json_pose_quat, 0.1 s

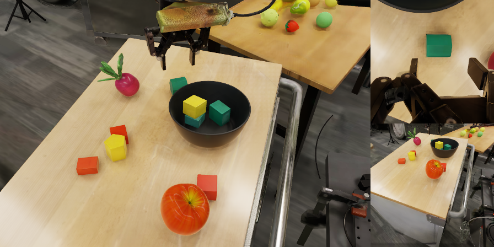R 599 -215 80, 1 -1 -100, 84 55 1, 65. Camera 389 438 549, 20 -69 -69, -96 -28 0
{"arm": {"position": [0.599, -0.215, 0.080], "rotation": [0.008, 0.476, 0.879, -0.001], "gripper": 0.065}}

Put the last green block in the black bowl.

{"arm": {"position": [0.594, -0.209, 0.072], "rotation": [0.000, 0.483, 0.875, 0.002], "gripper": 0.064}}
